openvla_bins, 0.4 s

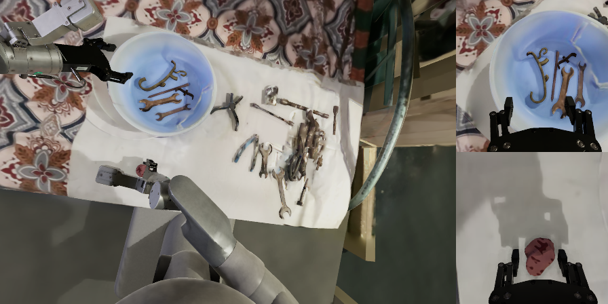R -273 68 647, -59 -13 79, 27 -96 4, 53. L -268 -220 482, 41 -33 85, 51 85 8, 69. Camera 713, 21 -2 -98

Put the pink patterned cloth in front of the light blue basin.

163 134 94 134 122 129 197 128 128 128 128 128 128 254
